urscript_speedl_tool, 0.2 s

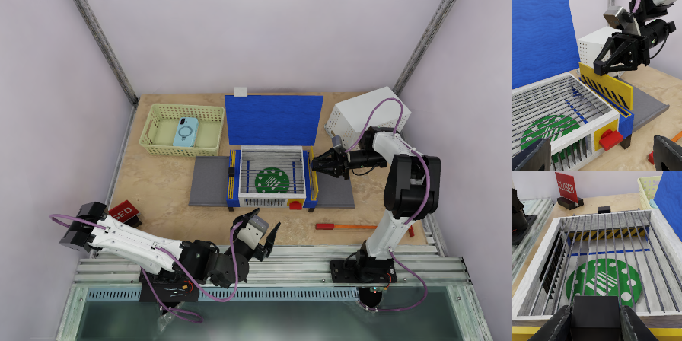R 189 771 463, -98 21 -1, 1 9 100, 26. L 20 698 252, 59 14 80, 80 1 -59, 60. Camera 949, -1 87 50, 100 1 0

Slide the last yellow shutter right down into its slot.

speedl(in_tool([-0.018, 0.009, 0.006, 0.00, 0.01, 0.02]), a=5) # right
rq_move(254) # right
speedl(in_tool([0.000, 0.000, 0.000, 0.00, 0.00, 0.00]), a=5) # left
rq_move(82) # left
